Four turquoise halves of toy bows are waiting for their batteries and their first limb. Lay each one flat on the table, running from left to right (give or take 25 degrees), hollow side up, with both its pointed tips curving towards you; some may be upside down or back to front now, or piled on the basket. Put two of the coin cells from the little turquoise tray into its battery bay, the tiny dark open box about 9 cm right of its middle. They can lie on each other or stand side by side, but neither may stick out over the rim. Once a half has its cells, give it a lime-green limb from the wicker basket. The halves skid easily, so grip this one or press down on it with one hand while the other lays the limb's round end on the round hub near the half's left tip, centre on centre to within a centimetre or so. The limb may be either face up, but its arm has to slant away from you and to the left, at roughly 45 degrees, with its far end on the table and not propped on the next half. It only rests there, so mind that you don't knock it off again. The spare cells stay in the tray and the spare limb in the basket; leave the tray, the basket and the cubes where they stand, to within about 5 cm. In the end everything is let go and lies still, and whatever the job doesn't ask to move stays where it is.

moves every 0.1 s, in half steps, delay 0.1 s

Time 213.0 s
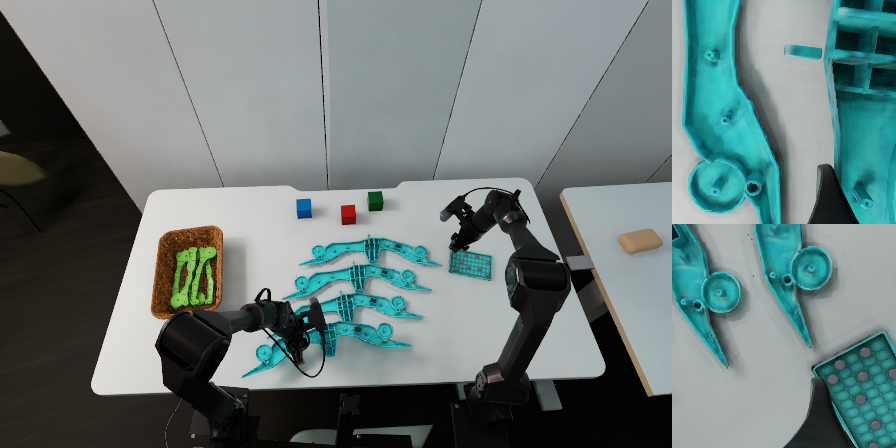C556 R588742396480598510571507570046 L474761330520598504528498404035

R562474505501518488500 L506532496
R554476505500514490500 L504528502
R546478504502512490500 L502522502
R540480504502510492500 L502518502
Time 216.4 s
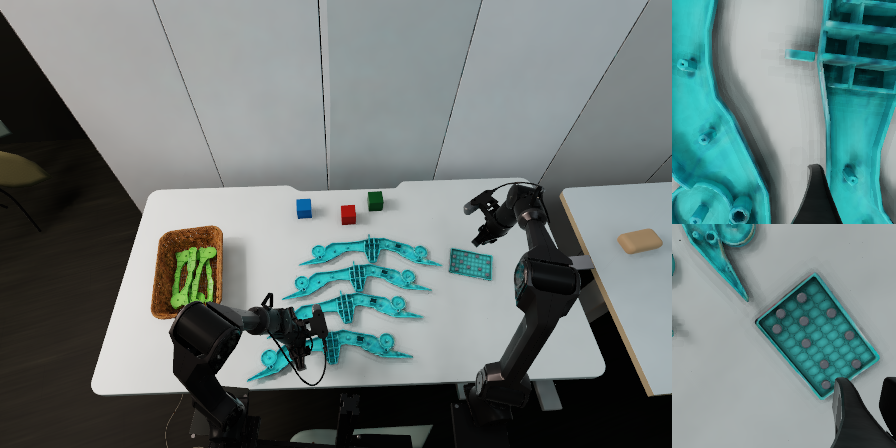C556 R604737396492599512580499560020 L475764329521598506526500403045

R492532504496484498500 L480446537500482500500
R490532506496482496500 L473456557500472498500
R490532506498482496500 L475462561502470496500
R490534506498480496500 L471462567504468496500
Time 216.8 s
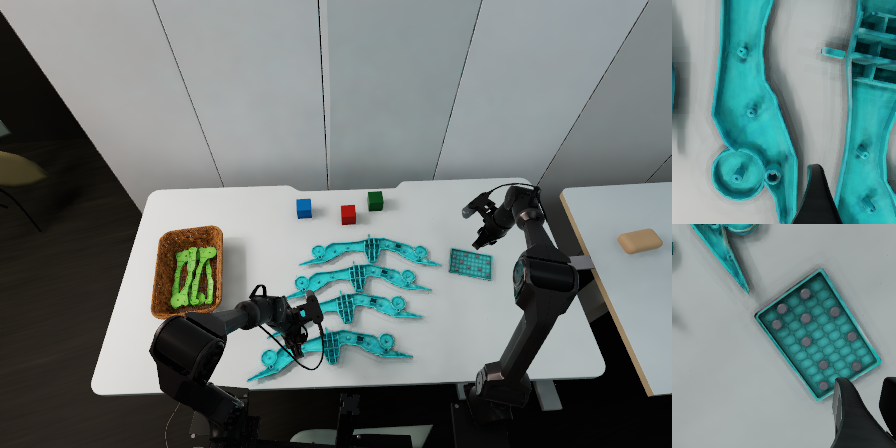C556 R604740396493599510576499564020 L472757334521598507534499406045

R490536504496480496500 L467462568504466496500
R488536501496480498500 L469464561504470496500
R488536499494480498500 L463462562504468496500
R488536499496480498500 L457460564504466498500
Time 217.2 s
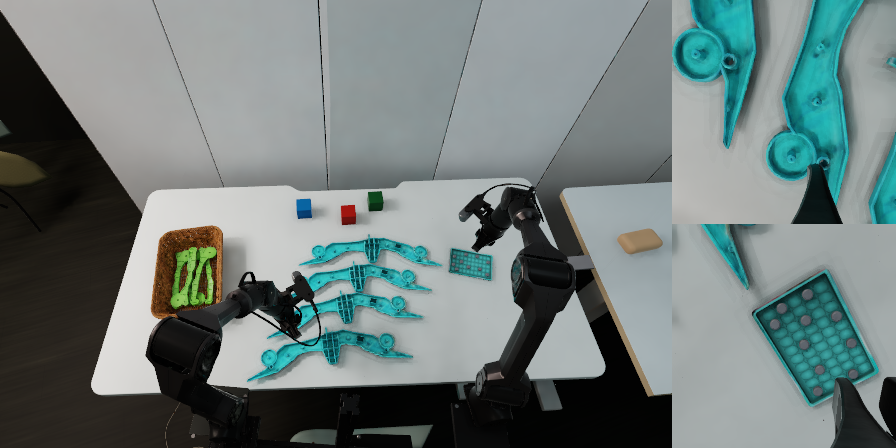C556 R604742397494599509571498571020 L468752344521597512551500414045

R488536499496482498500 L459464558504468498500
R486536499496480498500 L451462556504468498500
R486540497494480498500 L445462555504468498500
R486540495494480498500 L447462552502468498500
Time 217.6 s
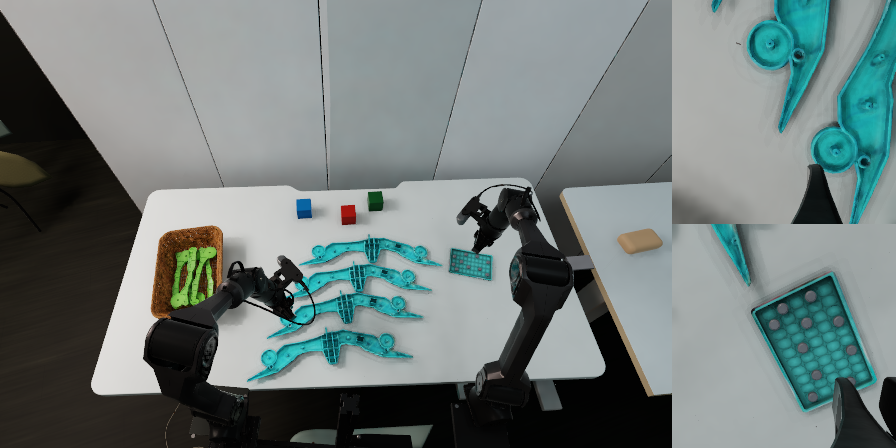C556 R603745397494599508564497577020 L460747354520596518567500426045

R486540495494480496500 L441460551504468498500
R486540495494480496500 L436460549504466498500
R486538495494480498500 L438462545502468500500
R486540493494480498500 L434460541502468500500
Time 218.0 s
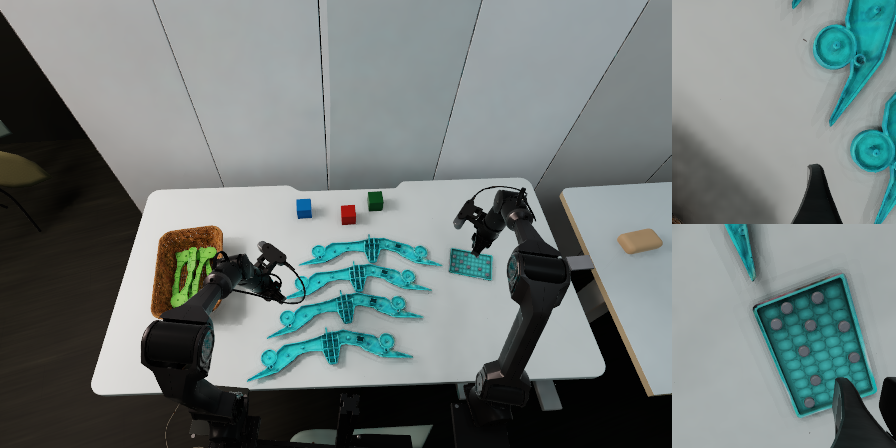C556 R603748398496600507557497582020 L451742362518596523580500440045

R486540493494480498500 L430460539502466500500
R486538493494480498500 L430464535502468500500
R486540493494480498500 L426462532504466500500
R486540493494480498500 L423462528504466500500
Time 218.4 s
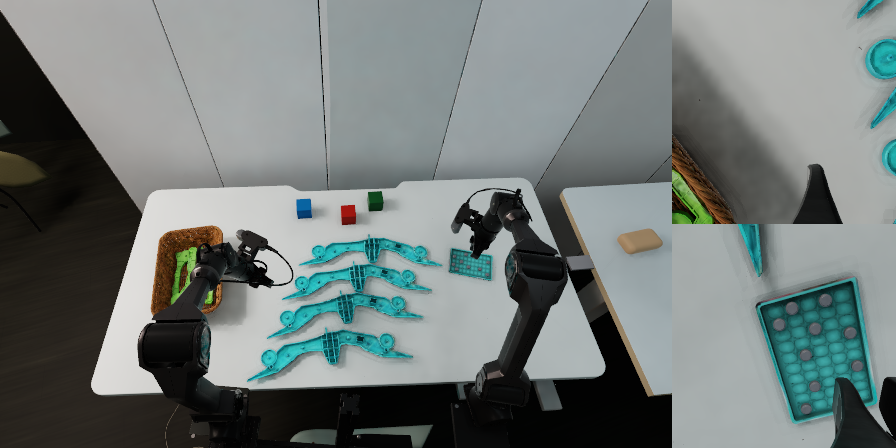C556 R602751398496600506549497587020 L441736368514595527589500455045

R486540493494480498500 L423462526502468500500
R486540491494480498500 L419460522502468500500
R486540491494480498500 L417458518502466500500
R486538491494480498500 L419460514504466500500
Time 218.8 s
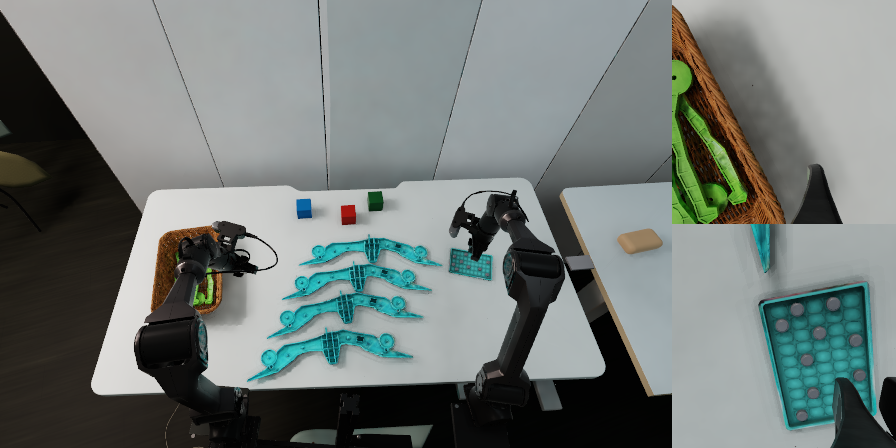C556 R601754398497600505542497591020 L429731373509595531596500472045

R486538491492480498500 L417460510504466500500
R484538491492480498500 L416458506504466502500
R484538491494480498500 L416456504504466502500
R486534493496482498500 L420460500502470502500
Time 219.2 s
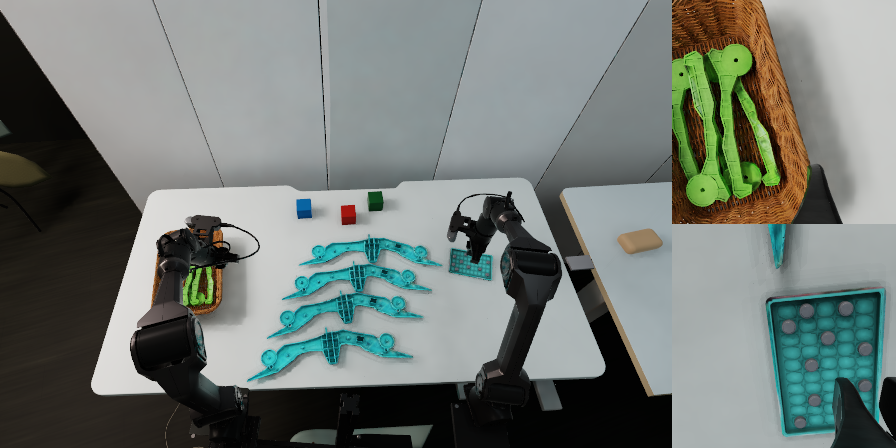C556 R600757398498600503534498594020 L416725374503594534600500490045

R488532493496486498500 L430464499502474500500
R488530491494488500500 L442470499502478500500
R488528489494490500500 L452476498502482502500
R488526489494490500500 L462478498502484502500
